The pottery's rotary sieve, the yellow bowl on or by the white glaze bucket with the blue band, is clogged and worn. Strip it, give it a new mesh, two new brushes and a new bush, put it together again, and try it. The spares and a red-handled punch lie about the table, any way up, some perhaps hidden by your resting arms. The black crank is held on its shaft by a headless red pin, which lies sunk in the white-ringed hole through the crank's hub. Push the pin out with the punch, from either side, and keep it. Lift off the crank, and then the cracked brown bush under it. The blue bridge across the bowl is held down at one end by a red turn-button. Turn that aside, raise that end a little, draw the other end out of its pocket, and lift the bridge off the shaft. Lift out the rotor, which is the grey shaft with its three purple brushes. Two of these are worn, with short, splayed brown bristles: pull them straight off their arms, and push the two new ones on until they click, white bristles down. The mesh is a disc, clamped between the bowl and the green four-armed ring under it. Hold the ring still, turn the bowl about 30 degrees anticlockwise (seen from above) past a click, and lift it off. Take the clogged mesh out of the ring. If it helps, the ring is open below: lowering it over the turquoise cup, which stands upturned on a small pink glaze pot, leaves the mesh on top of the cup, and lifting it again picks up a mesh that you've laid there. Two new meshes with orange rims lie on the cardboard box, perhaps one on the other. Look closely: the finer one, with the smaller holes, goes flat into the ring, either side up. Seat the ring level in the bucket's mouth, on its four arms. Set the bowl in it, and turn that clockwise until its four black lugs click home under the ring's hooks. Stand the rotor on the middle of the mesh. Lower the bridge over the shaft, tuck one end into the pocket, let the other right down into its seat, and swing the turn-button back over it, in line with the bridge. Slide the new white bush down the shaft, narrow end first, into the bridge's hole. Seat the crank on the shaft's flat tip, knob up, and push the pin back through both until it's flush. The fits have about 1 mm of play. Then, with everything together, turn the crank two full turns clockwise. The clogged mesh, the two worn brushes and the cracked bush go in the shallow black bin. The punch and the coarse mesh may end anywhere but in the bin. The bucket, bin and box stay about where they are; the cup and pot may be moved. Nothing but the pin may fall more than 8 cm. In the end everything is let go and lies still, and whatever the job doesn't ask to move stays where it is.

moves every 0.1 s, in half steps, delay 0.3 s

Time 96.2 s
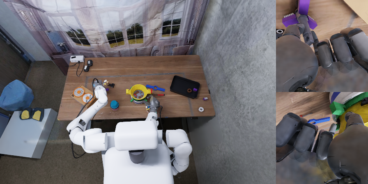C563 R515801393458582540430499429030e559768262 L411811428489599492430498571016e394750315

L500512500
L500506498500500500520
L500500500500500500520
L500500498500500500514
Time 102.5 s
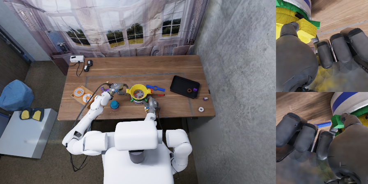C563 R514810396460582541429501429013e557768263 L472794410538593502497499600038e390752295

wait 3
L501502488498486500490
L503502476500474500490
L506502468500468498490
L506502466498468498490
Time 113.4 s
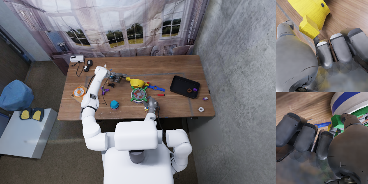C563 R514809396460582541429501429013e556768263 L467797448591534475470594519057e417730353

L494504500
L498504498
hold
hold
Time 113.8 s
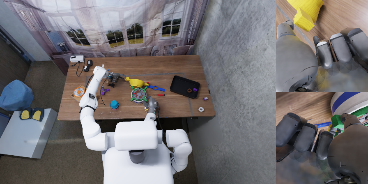C563 R514809396460582541429501429013e556768263 L462799449589539478465592518057e415729353

hold
hold
hold
hold
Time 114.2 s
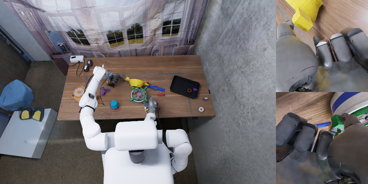C563 R514809396460582541429501429013e556768263 L461800449589539478464592518057e415729353

hold
L512504501506502500500
L526508500510506501500
L532512494506506500500
L529514492
L526510494
L527510492
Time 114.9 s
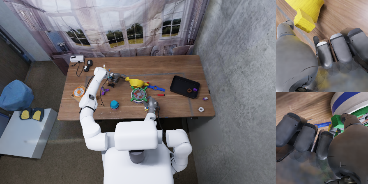C563 R514809396460582541429501429013e556768263 L464801449589541478464591523057e414730352

L518506493500500498460
L510502495500500498460
L504500498500500500465
L502500498500500500465
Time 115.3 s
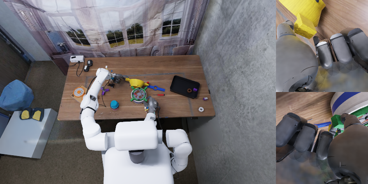C563 R514809396460582541429501429013e556768263 L468802449588541477464590524048e416732351

L502502498500500498465
L502496502
L502490506
L501484510
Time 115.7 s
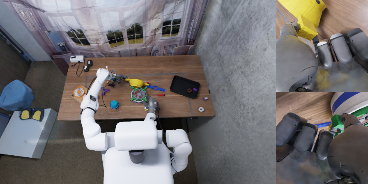C563 R514809396460582541429501429013e556768263 L469802448588541478464590524038e416733351

L503480514
L501476514
L501474516
L501470516
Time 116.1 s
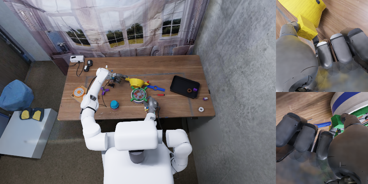C563 R514809396460582541429501429013e556768263 L468801449589540478465591524038e416732352

L501468516
L501464516
L501464516e503466516
L501476512
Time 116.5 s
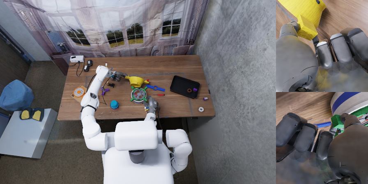C563 R514809396460582541429501429013e556768263 L468797452589540477465591523038e417728354

L494492508
L492500504
hold
hold
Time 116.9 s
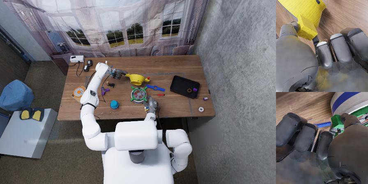C563 R514809396460582541429501429013e556768263 L469791454589540477465591524038e417724356

hold
L498498502512502505490
L498498500524504507490
L502500492530506508490
L503504488530506508490
L503504488528506508490
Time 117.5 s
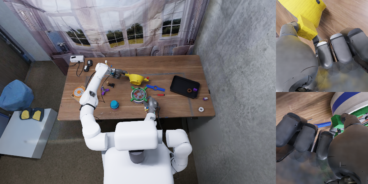C563 R514809396460582541429501429013e556768263 L468791455587544479462588529038e415726354

L501504490528506508490
L502502492528504508490
L501502490528504508490
L503502490530506506490
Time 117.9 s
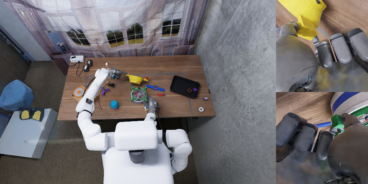C563 R514809396460582541429501429013e556768263 L468791454583553486459577548038e408735345

L501504490530506508490
L501508490528504508490
L503506488528504508490
L501508488528504508490
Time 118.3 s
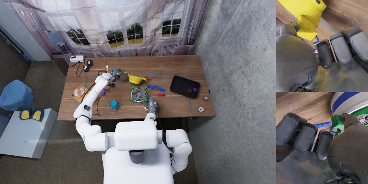C563 R514809396460582541429501429013e556768263 L468790454580560496456563564038e403742336

L501508488528506508490
L501510486528506508490
L503512484528504508490
L503514482526504508490
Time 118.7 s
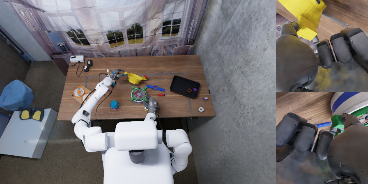C563 R514809396460582541429501429013e556768263 L468790453576565507455545577038e400747328

L505516482526506508490
L503514484527506510490
L501518484527504510490
L501518484526504508490
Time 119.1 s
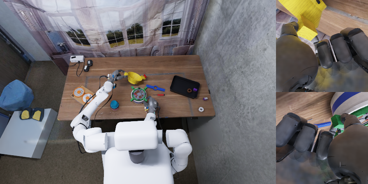C563 R514809396460582541429501429013e556768263 L468791452573566518456525586038e399750322

L501518484526504508490
L501514490516502505490
L502510494
L502502498
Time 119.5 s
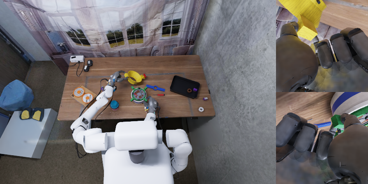C563 R514809396460582541429501429013e556768263 L468792450569566530458504590038e398752318

hold
hold
hold
L502506500
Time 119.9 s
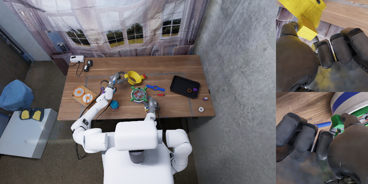C563 R514809396460582541429501429013e556768263 L468793449568566532458499591038e399753317

L502514500
L502522498498500498490
L502522498
L496522496
L492522494
L486524493
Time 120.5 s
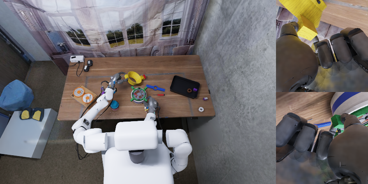C563 R514809396460582541429501429013e556768263 L468796449569565532458500591038e400754317

L483528491
L481530489
L481532489
L481534489498500502505
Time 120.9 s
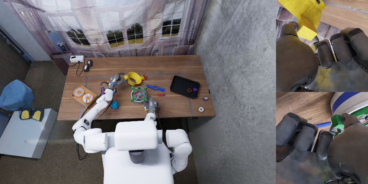C563 R514809396460582541429501429013e556768263 L467798448569564532458500591038e400754317

L481532489
L481532489
L483530489
L483532489
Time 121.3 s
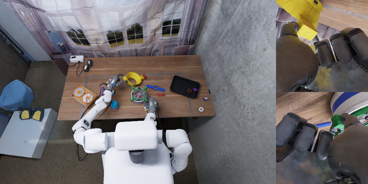C563 R514809396460582541429501429013e556768263 L464801447569564532458499591038e400755316

L485532489
L486532491
L488530491
L490530491
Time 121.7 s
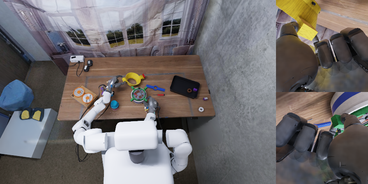C563 R514809396460582541429501429013e556768263 L461805446569564532458499591038e400755316

L490528491
L490528491
L490526493
L492522494
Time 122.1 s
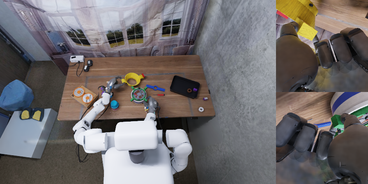C563 R514809396460582541429501429013e556768263 L459809445569565532458499591038e401756316

L494518496498500500521
L494516496498500500521
L494518496498500500512
L494514496
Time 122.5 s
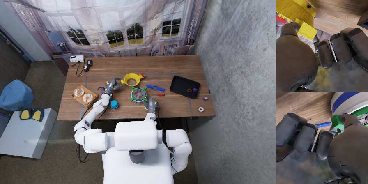C563 R514809396460582541429501429013e556768263 L457813444569565532458500591040e402756316

L498510498
L500504500
hold
hold
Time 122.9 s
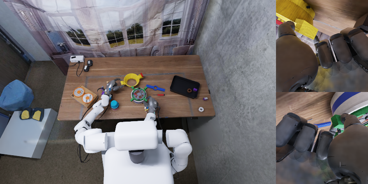C563 R514809396460582541429501429013e556768263 L456815443569565532458501591053e403757316

hold
L490472493502502502500
L479442487502502504500
L491432477503512514470
L514438471505524522470
L532446470506528526477
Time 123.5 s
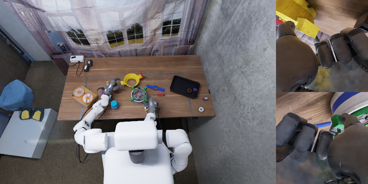C563 R514809396460582541429501429013e556768263 L456812442569565531459500591053e401755315

L532448474506526526492
L534456472504528526500
L534462474504528526500
L531470476504526526500
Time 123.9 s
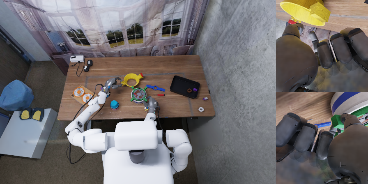C563 R514809396460582541429501429013e556768263 L459801437562574523473492596017e391748312

L533474476505528524500
L534480474505528524500
L533482476506528526500
L536488474506528526500
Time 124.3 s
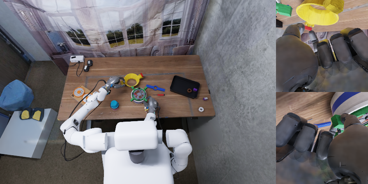C563 R514809396460582541429501429013e556768263 L465795431551585514495486599014e386742314

L538490474505528524500
L538496474505526524500
L540498474505528524500
L542502472505528524500
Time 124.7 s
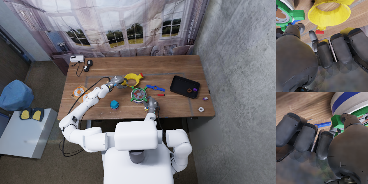C563 R514809396460582541429501429013e556768263 L472794426537593509517484597014e385738318

L540504474505528524500
L542508472505528524500
L542512472505528524500
L540514474505526522500
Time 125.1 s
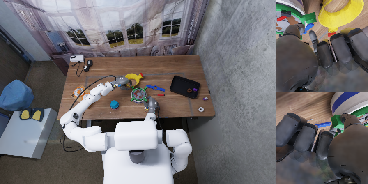C563 R514809396460582541429501429013e556768263 L479795420520598506538487592014e387736323

L535514480505522518500
L527514484503518516500
L515510491501510510500
L512506493500508506500
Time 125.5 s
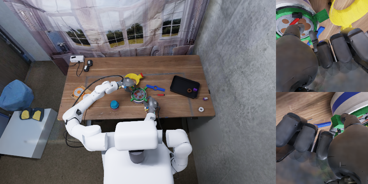C563 R514809396460582541429501429013e556768263 L486798415505600507556492583014e390735329

L508510492500508508500
L511510491502508508500
L513508491502508508500
L513508491502508508500
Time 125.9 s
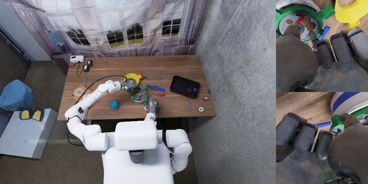C563 R514809396460582541429501429013e556768263 L489800413498600508563495578014e393735333

L513506491502510508500
L508506492500508506500
L504504496
hold
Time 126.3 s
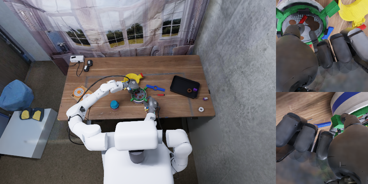C563 R514809396460582541429501429013e556768263 L491802411493599509567498574014e395735335

hold
hold
hold
L500518500502490502500
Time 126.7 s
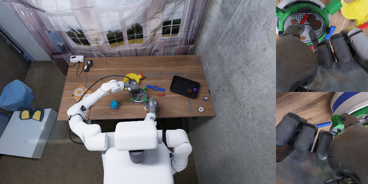C563 R514809396460582541429501429013e556768263 L492803410491599509569499572014e396735336

L500536498502482502500
L503540488500488500500
L501536488
L500518496498498500495
L500510498498498500495
L500506498
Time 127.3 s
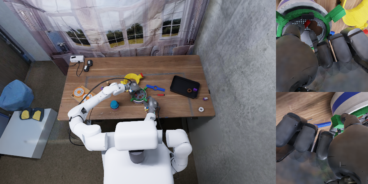C563 R514809396460582541429501429013e556768263 L492808411489599510563499577014e396738334

L500504498
L500504498
L502504498
L500504498500500500491
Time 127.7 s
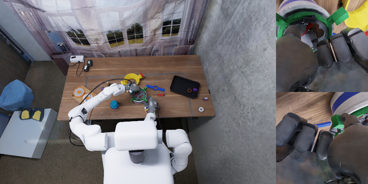C563 R514809396460582541429501429013e556768263 L491810411489599510563499578010e396738333

L500504498500500500491
hold
hold
hold
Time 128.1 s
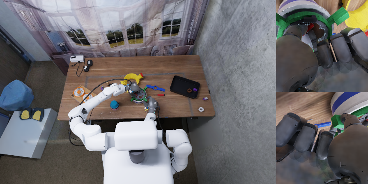C563 R514809396460582541429501429013e556768263 L492810410489599510563499578005e396739333

L500492498
L500480498
L500462500
L500446508
L499456512
L499476512
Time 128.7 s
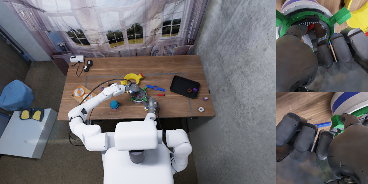C563 R514809396460582541429501429013e556768263 L492809409489599508563500578005e396738333

L500490506
L500492506
L500492506
L500492506
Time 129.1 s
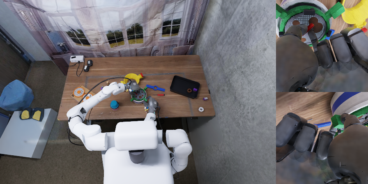C563 R514809396460582541429501429013e556768263 L492804410489599509563500578005e394737333

L500492504
L500494504
hold
hold
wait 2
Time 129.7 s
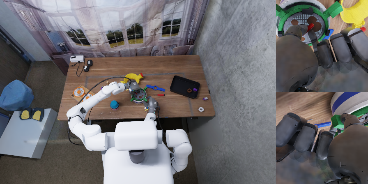C563 R514809396460582541429501429013e556768263 L492803410489599510563499578004e394736333

L496474464500486498498
L490446429498470498498
L493454407498468496498
L495474410498470496498
L496492428496478496498
L498516434496480496498
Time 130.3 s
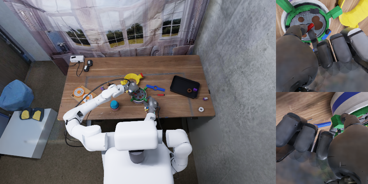C563 R514809396460582541429501429013e556768263 L490796404489599508551499586004e390737327

L494536438498476498498
L498548428494480498498
L502562434492486498498
L499572450494488498498
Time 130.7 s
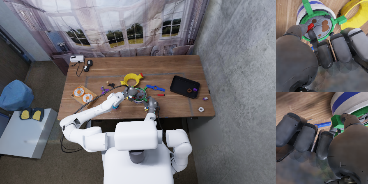C563 R514809396460582541429501429013e556768263 L488795393489599507534497594004e386739317

L501578454496488498498
L502554466496492498498
L502556466494494498498
L499560476498492500498
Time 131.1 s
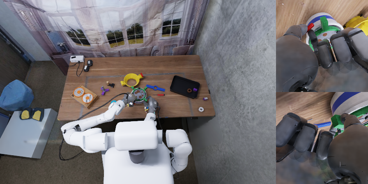C563 R514809396460582541429501429013e556768263 L487805384490599505523498597004e387745309

L498570468496490500498
L504556470496494500498
L501544478498496500498
L503536486
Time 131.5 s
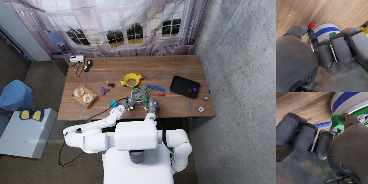C563 R514809396460582541429501429013e556768263 L486816380491600503517498599004e389749305

L501534488
L501528490
L503522490498498500498
L503520490
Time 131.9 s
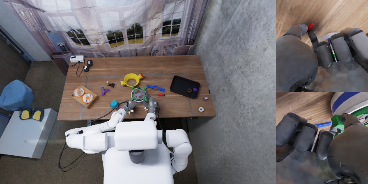C563 R514809396460582541429501429013e556768263 L486823377491600502514499599004e391752302

L502518492
L502518494
L504520494
L504514494
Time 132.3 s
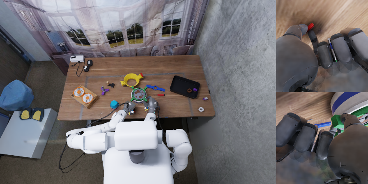C563 R514809396460582541429501429013e556768263 L486827376491600502513499599004e392753301

L502508494498500500514
L502502494500500500512
L502502494500500500507
L502504494
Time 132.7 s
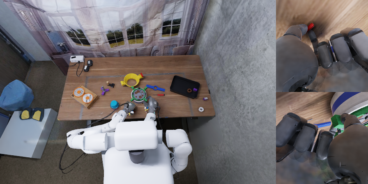C563 R514809396460582541429501429013e556768263 L486830376491600502513500599005e392754301

L504502494
L502502496
hold
hold
